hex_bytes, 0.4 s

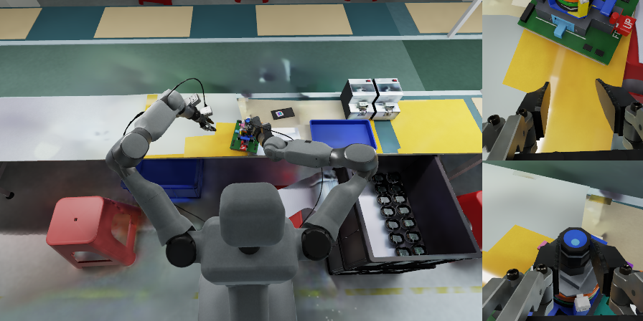R 34 1111 826, -34 49 80, 92 0 39, 28. L -143 1101 789, 48 86 17, 32 1 -95, 41. Camera 1257, 0 88 47, 100 0 0

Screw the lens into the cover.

8047E68007EC80580CDC2800800800800800800980
